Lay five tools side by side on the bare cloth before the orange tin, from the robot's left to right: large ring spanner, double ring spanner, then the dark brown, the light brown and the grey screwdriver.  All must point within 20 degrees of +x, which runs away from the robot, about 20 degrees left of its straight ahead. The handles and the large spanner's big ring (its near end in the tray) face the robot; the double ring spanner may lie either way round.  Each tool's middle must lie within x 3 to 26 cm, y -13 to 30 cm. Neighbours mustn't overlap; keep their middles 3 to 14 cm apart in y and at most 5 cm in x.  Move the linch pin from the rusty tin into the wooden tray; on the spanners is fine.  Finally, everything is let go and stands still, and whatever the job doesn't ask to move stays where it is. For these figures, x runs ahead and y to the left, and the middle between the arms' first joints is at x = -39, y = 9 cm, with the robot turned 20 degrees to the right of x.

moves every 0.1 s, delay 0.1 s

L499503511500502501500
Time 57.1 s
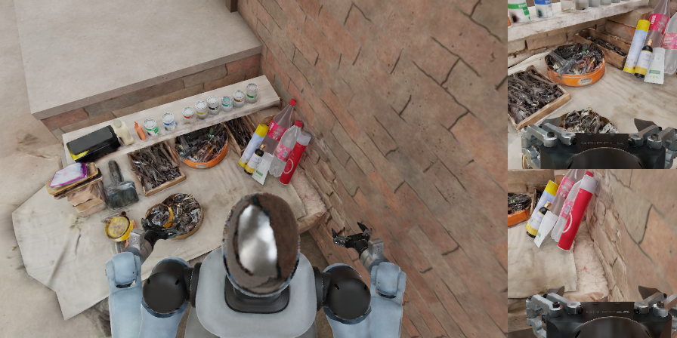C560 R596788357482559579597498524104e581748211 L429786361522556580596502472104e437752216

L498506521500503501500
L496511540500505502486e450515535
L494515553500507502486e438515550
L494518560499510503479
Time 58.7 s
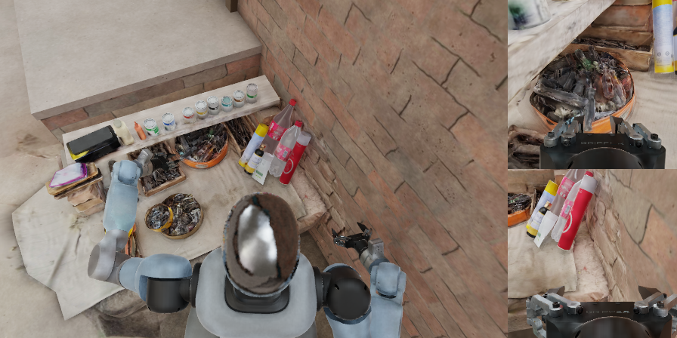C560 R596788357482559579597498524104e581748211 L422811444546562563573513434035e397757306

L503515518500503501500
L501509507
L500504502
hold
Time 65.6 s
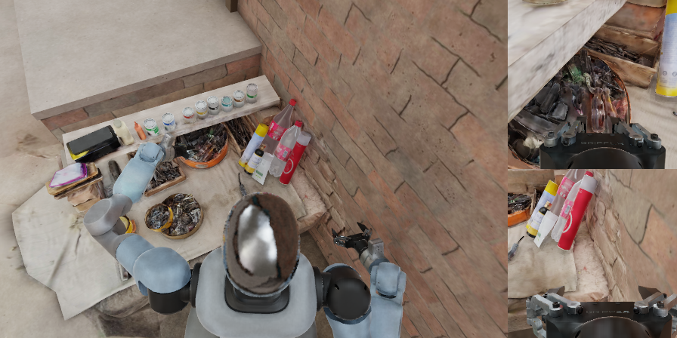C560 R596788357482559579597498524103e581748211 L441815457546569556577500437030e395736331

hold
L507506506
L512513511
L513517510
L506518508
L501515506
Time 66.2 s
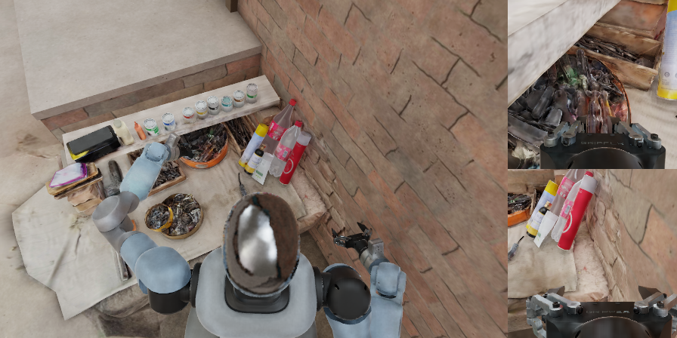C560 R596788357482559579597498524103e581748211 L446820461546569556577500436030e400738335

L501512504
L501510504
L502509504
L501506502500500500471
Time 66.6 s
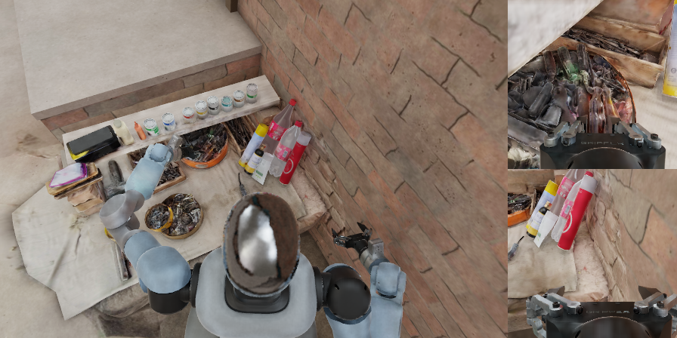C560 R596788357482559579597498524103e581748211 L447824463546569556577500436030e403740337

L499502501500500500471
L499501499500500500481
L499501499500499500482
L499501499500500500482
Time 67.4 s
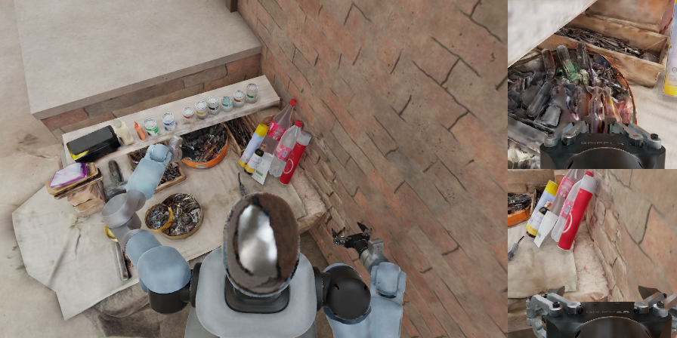C560 R596788357482559579597498524103e581748211 L446825463544569557579500438019e403741336

L517473475500479499490
L537476460501474498490
L552487443501472498490
L550491439501470498490
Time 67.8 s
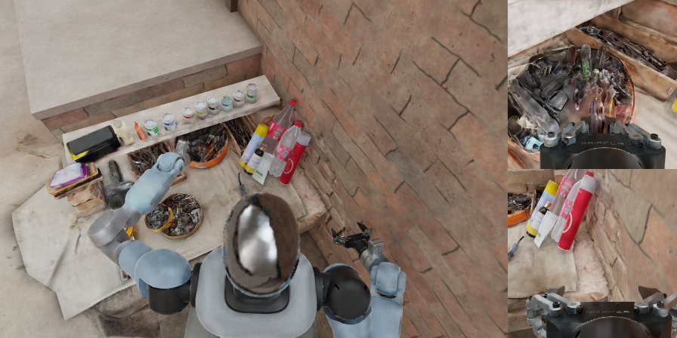C560 R596788357482559579597498524103e581748211 L448818455521570568595502468019e397746323

L548497434500470498490e524545469
L548502430500471497490
L547509429500477498490e535542474
L548516432499485497490
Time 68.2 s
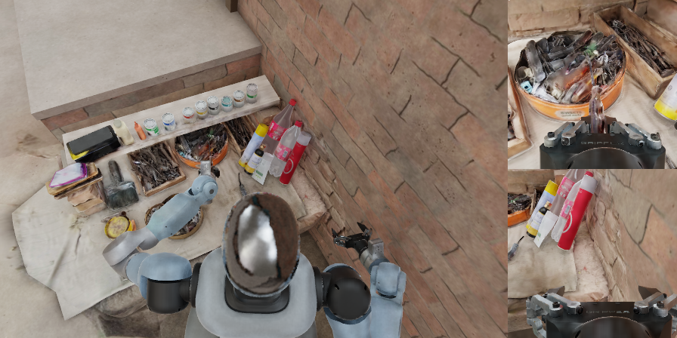C560 R596788357482559579597498524103e581748211 L462818432493569572600502508019e406762312

L536527446500488498490
L530537456500488498490
L518544471499489499490e538526477
L507543486499491500490e535521481
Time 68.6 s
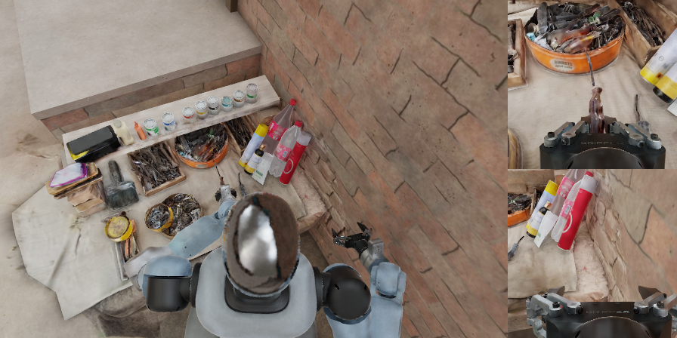C560 R596788357482559579597498524103e581748211 L476829412481568570596500526019e419774303

L499535495499494500490
L498527497
L498517500
L500512500
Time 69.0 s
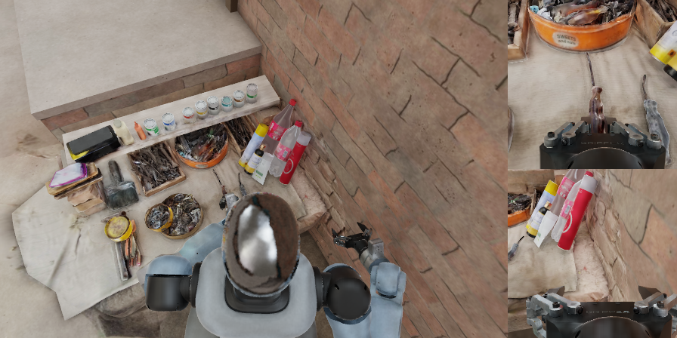C560 R596788357482559579597498524103e581748211 L476841410476569568594500533019e427779299

L500505500500500500517e506503495
L501502500500500500517e505503494
L500501500500500499515
L500501500500500499505
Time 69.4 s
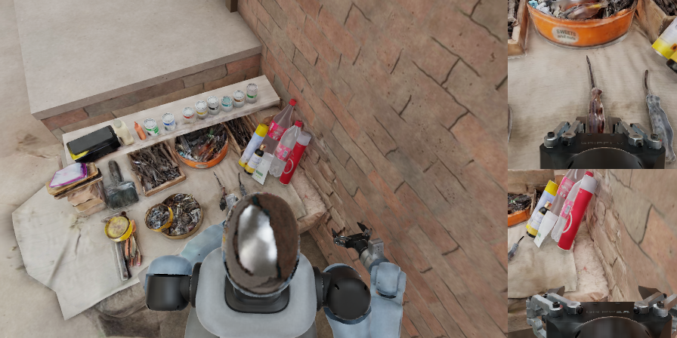C560 R596788357482559579597498524103e581748211 L476843409476569568595500533033e428780297

hold
hold
hold
L501489500499504502500
L501478501498507504500
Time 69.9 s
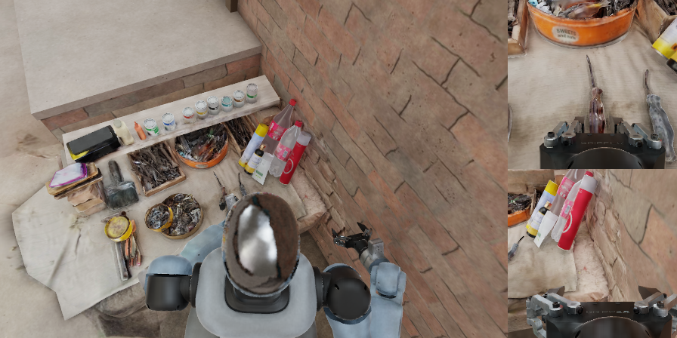C560 R596788357482559579597498524103e581748211 L476843409477570568595501531035e426779298

L497460512497513506500
L494449521496518507500
L484446539498520509505e469476531
L481452549497520509505e468469540
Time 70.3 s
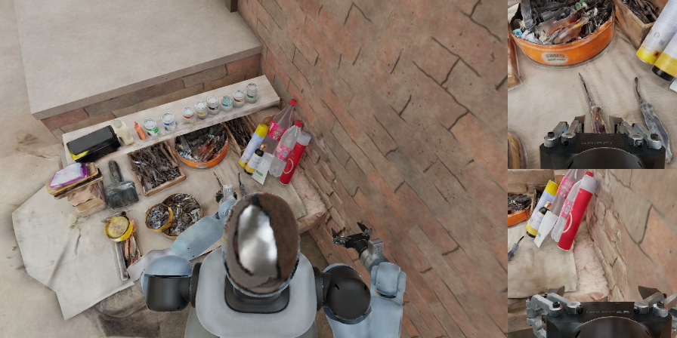C560 R596788357482559579597498524103e581748211 L475830414484572567599511511036e419773304

L474466556496520510500
L471475561497520511500
L468489560496520512500
L466494562496520512500e477418560
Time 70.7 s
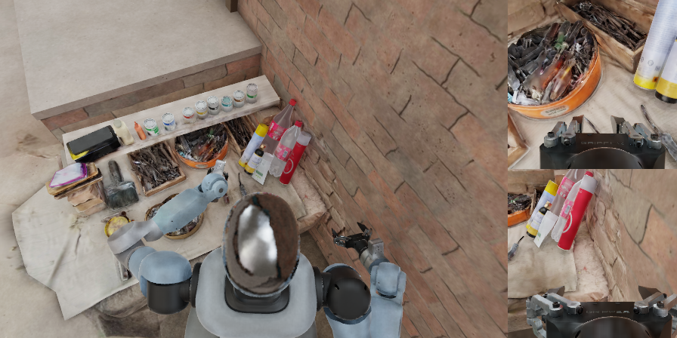C560 R596788357482559579597498524103e581748211 L468819434496576565595523479039e405755323

L467498554497516511500
L468498548498513510500
L479502532497509507500e506469524
L483500525499506505500
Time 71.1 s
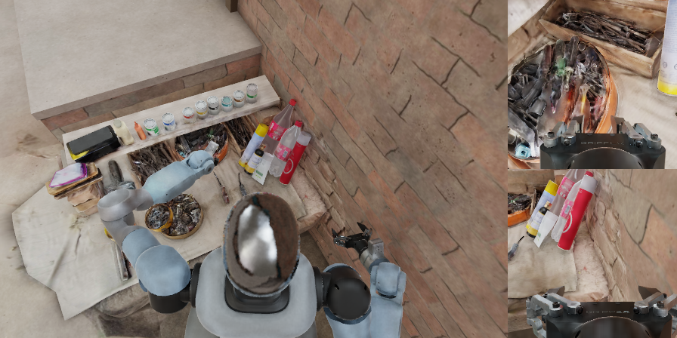C560 R596788357482559579597498524103e581748211 L457819454502579561583532455039e402732340

L490499514500503503500
L494500505
L499500501
hold
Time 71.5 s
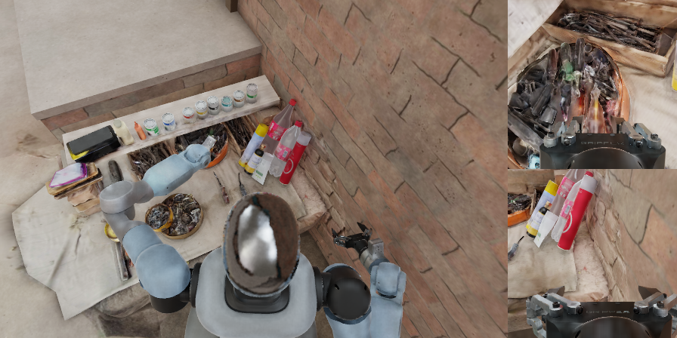C560 R596788357482559579597498524103e581748211 L455819457502579561581534453039e403728344

hold
L498499501
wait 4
L500508505
L500515511
L498519511
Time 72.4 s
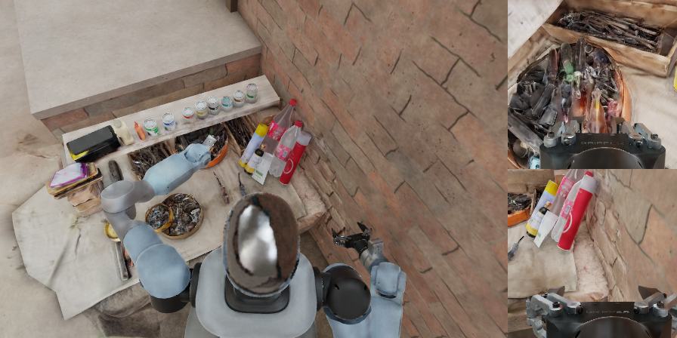C560 R596788357482559579597498524103e581748211 L456821460502579561581534453040e405728345

L495520508e511495511
L495517506e508492510
L496511506
L497508505
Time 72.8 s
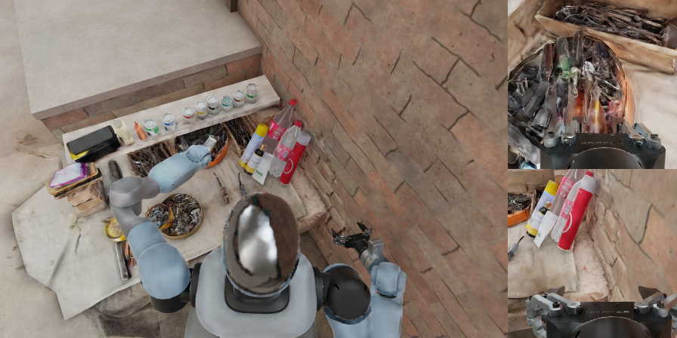C560 R596788357482559579597498524103e581748211 L454827462502579561581534453040e408728348

L498509504
L499507502500500500461e505494506
L500504500500500500461e503491506
L502503498499501500471
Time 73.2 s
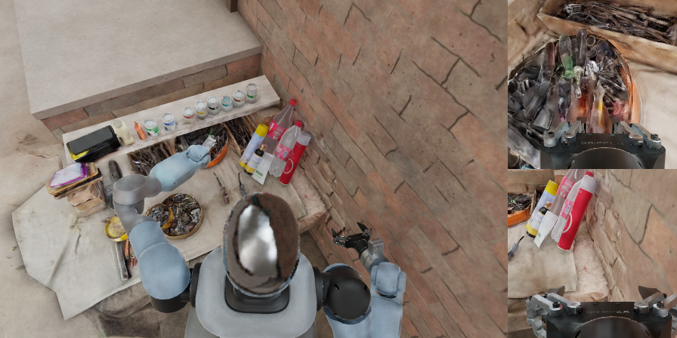C560 R596788357482559579597498524103e581748211 L453829464501579561582535454028e410727350

L502504497499501500474
L502504497500500500474
L502504497500500500474
L502503497
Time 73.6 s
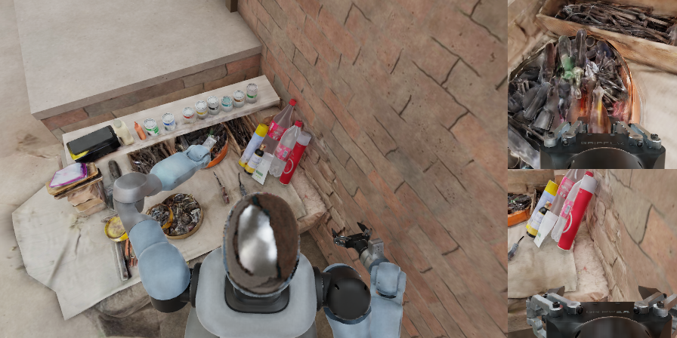C560 R596788357482559579597498524103e581748211 L453829464501579562581535454027e410726351

L502503497
L502503497
L501503497
L501503497
L501503497
L501503498
L502503498
L501503498
L504492493498494498490
L507480488498488496490
L521474473499479493490
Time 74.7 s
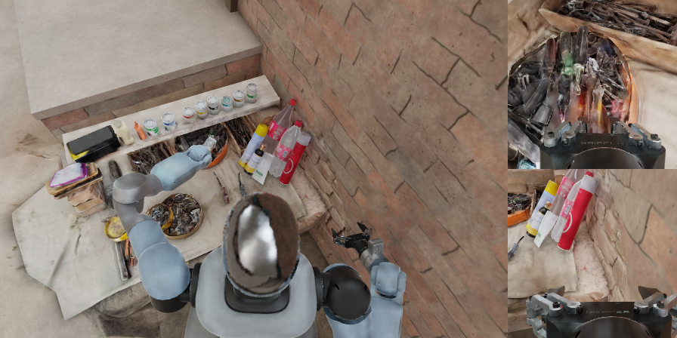C560 R596788357482559579597498524103e581748211 L454827461497580560586532460027e410728350

L533475459498472491490
L545486449498471490490e509520497
L545491449499470490490e517521501
L542501447499476491490
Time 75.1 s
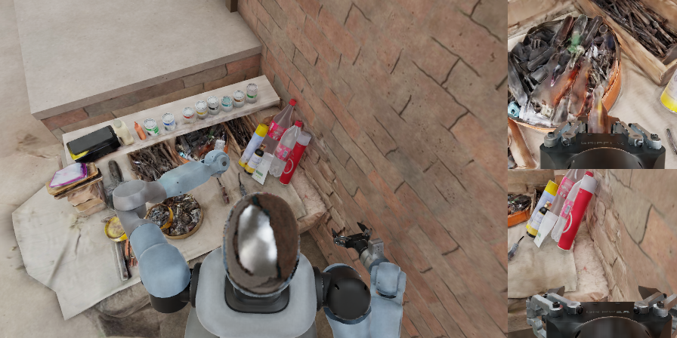C560 R596788357482559579597498524103e581748211 L465822444484583553598521496027e411734347

L542506446501482490490
L538514447501485490490
L538519448501487490490
L525526465501489492490
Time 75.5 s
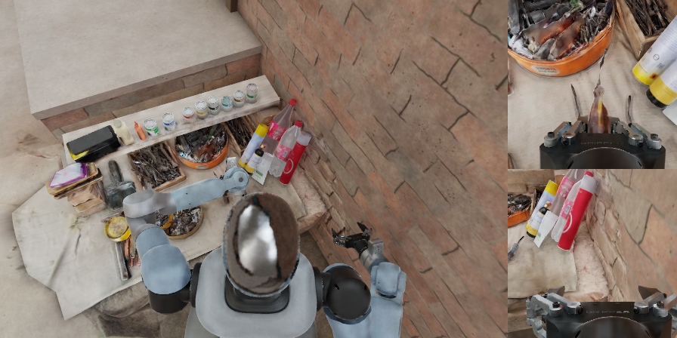C560 R596788357482559579597498524103e581748211 L482828420482586548597506525027e416745343

L514531480501491494490e511525486
L502527495501494497490
L499522500500497499490
L496512506
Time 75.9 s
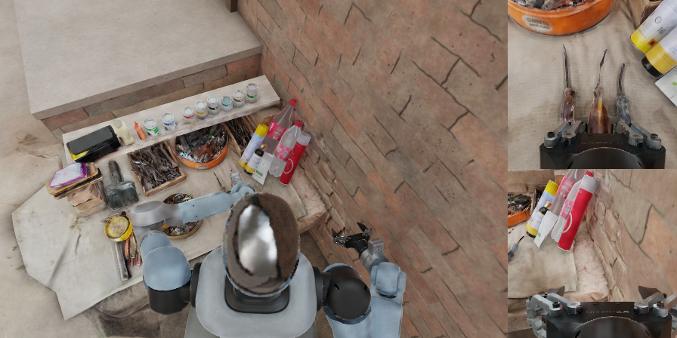C560 R596788357482559579597498524103e581748211 L487840413484587547595500532027e420753339

L496508505
L496502505502499501514
L497499504501499501512
L497499503501499500510
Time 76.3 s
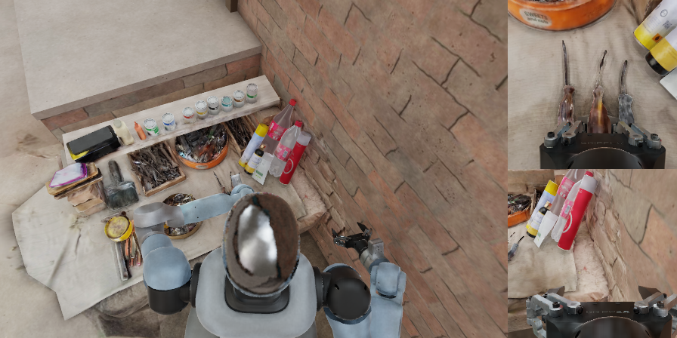C560 R596788357482559579597498524103e581748211 L487843414484587547595500532031e421754339

L497497504e499495504
L496497505e499495505
L497495506
L498497504
